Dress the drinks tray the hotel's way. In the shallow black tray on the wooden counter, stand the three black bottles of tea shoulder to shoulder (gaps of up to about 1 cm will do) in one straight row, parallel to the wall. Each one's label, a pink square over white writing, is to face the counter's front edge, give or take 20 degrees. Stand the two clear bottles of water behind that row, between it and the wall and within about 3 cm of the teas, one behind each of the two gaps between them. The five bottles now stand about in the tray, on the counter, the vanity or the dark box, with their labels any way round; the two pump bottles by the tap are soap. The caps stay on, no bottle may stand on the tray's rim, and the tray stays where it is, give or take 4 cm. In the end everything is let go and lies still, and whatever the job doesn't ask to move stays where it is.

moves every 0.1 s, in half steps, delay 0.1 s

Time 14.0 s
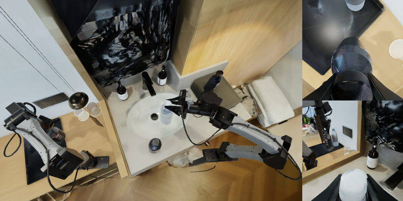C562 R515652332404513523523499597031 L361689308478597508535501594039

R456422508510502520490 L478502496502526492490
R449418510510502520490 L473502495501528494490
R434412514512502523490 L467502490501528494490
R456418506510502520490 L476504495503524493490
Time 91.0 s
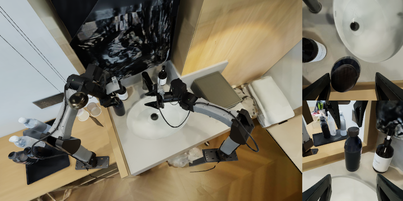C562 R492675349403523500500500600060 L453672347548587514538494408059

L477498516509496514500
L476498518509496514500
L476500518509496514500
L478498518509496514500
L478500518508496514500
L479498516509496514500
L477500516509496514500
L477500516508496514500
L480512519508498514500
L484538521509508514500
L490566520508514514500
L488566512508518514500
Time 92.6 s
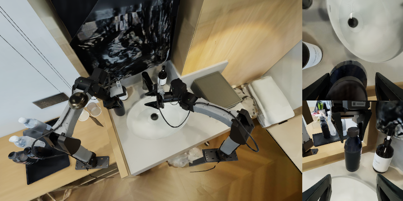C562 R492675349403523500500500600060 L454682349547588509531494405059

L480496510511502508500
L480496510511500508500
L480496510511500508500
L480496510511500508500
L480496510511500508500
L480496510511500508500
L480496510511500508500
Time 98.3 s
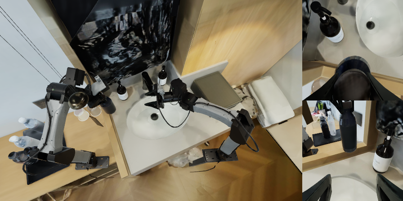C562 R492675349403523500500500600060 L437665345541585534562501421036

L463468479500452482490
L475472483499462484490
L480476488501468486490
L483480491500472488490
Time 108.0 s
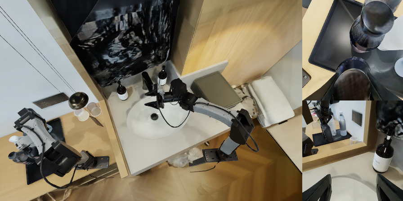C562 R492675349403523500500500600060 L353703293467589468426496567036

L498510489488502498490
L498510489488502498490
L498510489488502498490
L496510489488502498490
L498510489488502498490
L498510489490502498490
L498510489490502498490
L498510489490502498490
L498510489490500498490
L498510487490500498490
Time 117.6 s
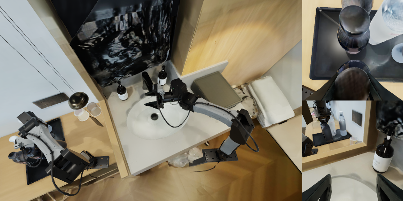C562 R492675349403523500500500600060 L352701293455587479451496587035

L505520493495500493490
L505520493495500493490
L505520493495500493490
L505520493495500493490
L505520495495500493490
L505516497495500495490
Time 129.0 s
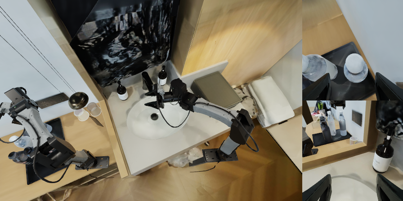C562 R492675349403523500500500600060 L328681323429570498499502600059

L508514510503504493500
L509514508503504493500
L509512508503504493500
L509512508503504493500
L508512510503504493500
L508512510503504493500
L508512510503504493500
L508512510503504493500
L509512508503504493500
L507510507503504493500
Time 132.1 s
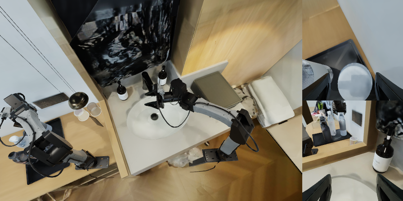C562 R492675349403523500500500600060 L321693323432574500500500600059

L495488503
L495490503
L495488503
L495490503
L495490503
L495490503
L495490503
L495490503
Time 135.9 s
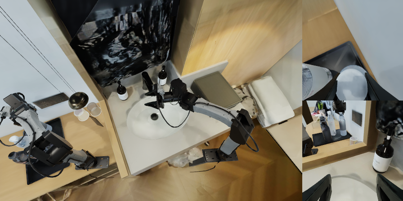C562 R492675349403523500500500600060 L320692324432573501502501600031

L513386494511504516490
L538404483509506516490
L541432479506506511490
L552446475504510511490
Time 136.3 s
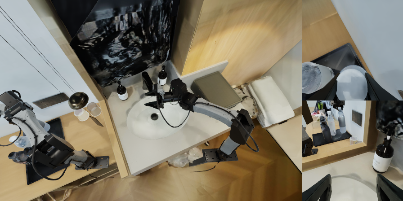C562 R492675349403523500500500600060 L325681322430572505504498600031

L563460480502514511490
L576468478500518508490
L578466475502518509490
L575466472504518509490
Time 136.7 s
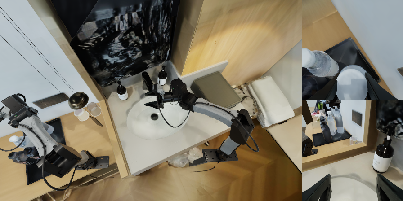C562 R492675349403523500500500600060 L334680318430571509511498599031

L571472471502518509490
L546476483503514507490
L512494488501508506490
L487508493501506506490
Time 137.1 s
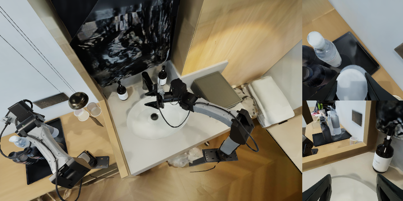C562 R492675349403523500500500600060 L344678313430570516519497598031

L479516492499504506490
L480508488499504506490
L489500492499504504490
L494496497500504502490
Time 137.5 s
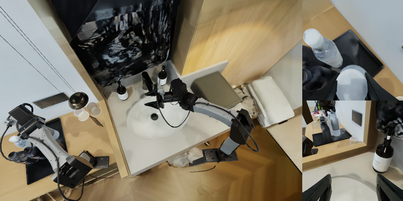C562 R492675349403523500500500600060 L342683311431571515521499598031

L498496502
L498498502500502502490
L498496502
L496492501500500502490
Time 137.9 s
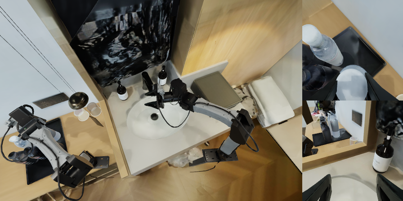C562 R492675349403523500500500600060 L342686311433573516523500597031

L496496501498498500490
L496496501
L496494501
L494488501
L494486501
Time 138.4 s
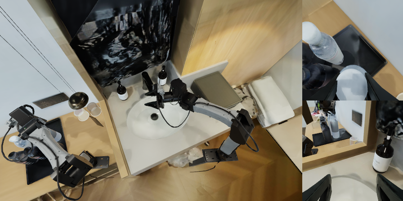C562 R492675349403523500500500600060 L343687311434574515523501597031

L493488503
L493488503
L493486503
L494486501
L494486501
L494486501
L494486501
L493486503
L494486501
L494486501
L496484501
L496484501
L481498494
L453526481
L442540472
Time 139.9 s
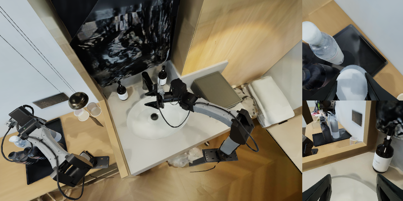C562 R492675349403523500500500600060 L341687310433573515521500598031

L465540481
L493526497494508497490
L500504510500510500490
L498496510504506503490
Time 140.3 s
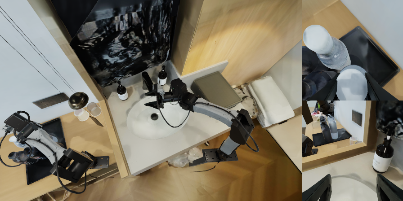C562 R492675349403523500500500600060 L335693306433574512520502598031

L498498508
L499496506
L499496504
L499496504
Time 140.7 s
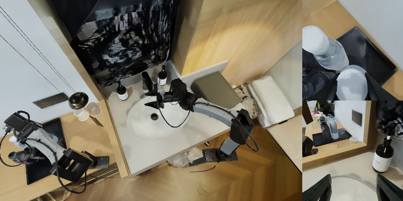C562 R492675349403523500500500600060 L335693307434573514521501598031

L499496504
L499496504
L499496504
L499496504
L500496502
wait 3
L500496502502502502529
L500496500502502502529
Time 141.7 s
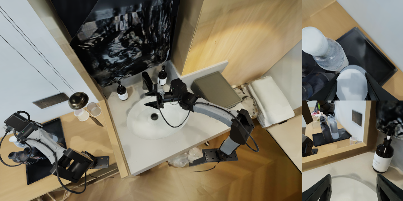C562 R492675349403523500500500600060 L335692307433573514522501598033

L502500498500500500524
L507516497495500493500
L504522499496500491500
L504522499496500491500
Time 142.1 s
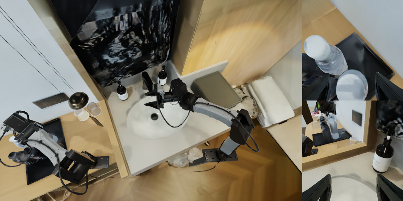C562 R492675349403523500500500600060 L334689308430569516522499598059

L504522499496500491500
L504522499496500491500
L504522499496500491500
L517506497496500491500
L527488495496500491500
L541456479501496496500
L550430465504492503500
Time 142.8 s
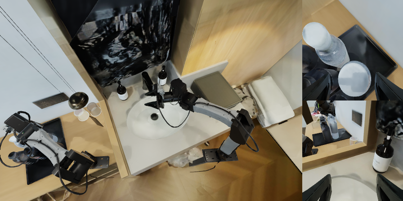C562 R492675349403523500500500600060 L338691306435575513522502597059

L548434444506484503500
L536448432506478503500
L527470422505474497500
L519482443505480497500
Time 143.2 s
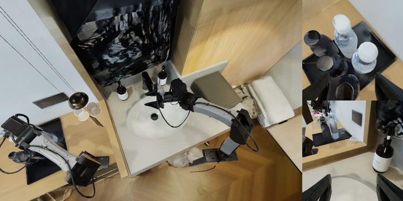C562 R492675349403523500500500600060 L346683296435576509515501599059

L523480447505482497500
L532480443505482495500
L538478432505478495500
L527478454504486499500
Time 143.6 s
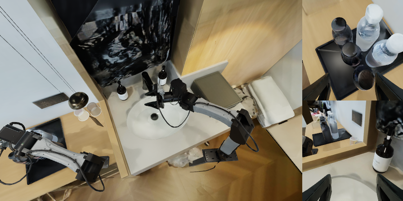C562 R492675349403523500500500600060 L351682284438578500501501600059

L528482461502488498500
L530486461502490498500
L528488459501488496500
L524486470502492498500
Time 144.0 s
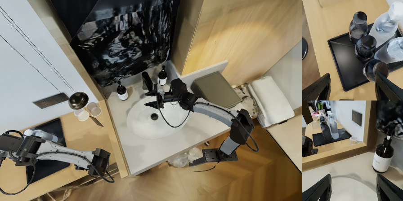C562 R492675349403523500500500600060 L356679275439579494490500599059

L520486480502494498500
L518490483502496498500
L515490487500496500500
L514490489
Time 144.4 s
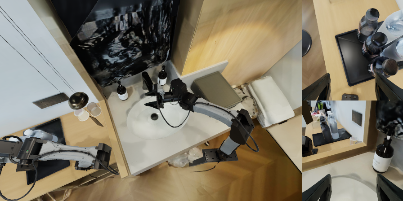C562 R492675349403523500500500600060 L359678270441580490484500599059

L514490491500498500500
L509490494
L509492494502498500500
L512492492
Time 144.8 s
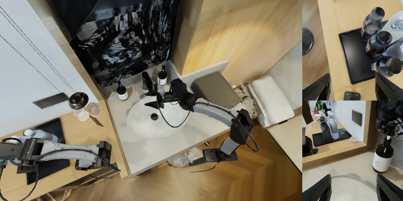C562 R492675349403523500500500600060 L361678268442580488481501598059

L511492494502498500500
L506492499
L504494503
L503494505
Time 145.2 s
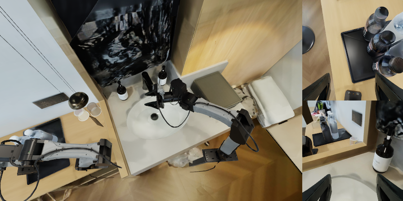C562 R492675349403523500500500600060 L362678267442581487479500598059

L503494505
L503494505
L504494503
L504494503
L503496505
L504496503
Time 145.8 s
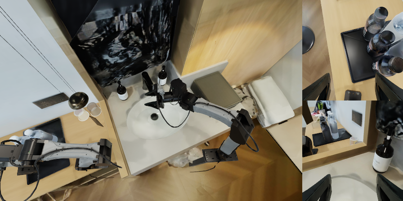C562 R492675349403523500500500600060 L362677267442581488479500598059

L502496502
L502496502
L502496502
L502496502
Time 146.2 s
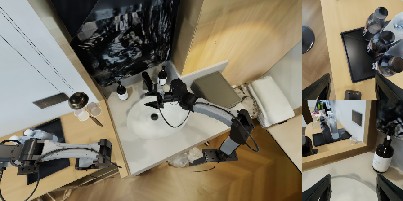C562 R492675349403523500500500600060 L362677267442581488479500598059

L502498502
L502498502
hold
hold
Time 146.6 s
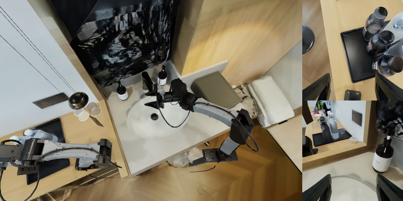C562 R492675349403523500500500600060 L362677267442581488480500598059

hold
hold
hold
hold
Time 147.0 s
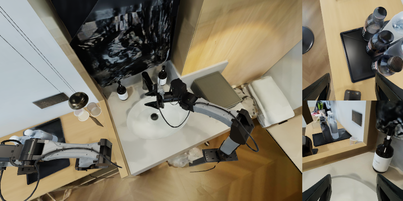C562 R492675349403523500500500600060 L362677267442581488480500598059

hold
hold
hold
hold
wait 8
done
